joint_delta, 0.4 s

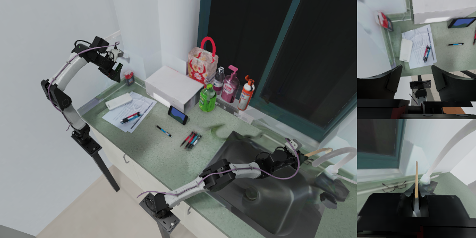R joints -32 153 125 35 -3 -21, 629 -712 371, 87 -48 13, -49 -79 36, 7. L joints 7 87 104 -74 8 8, 325 335 485, 56 -6 -83, -6 -100 3, 87. Camera -149 -566 1312, 46 40 -79, 65 -76 0

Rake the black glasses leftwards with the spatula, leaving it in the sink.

R502573591389510490493 L523480540419473505501
